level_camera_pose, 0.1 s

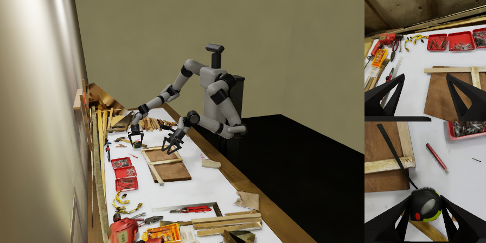R -307 781 1689, 9 92 -39, -98 2 -19, 58. L -85 641 1306, -61 66 -44, -38 25 89, 89. Base. Camera 821, 0 34 94, 100 0 0
R423695672509592461402502481058 L479660576439566456462525589089 B500500500

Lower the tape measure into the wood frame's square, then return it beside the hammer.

R428687669509592461402501481045
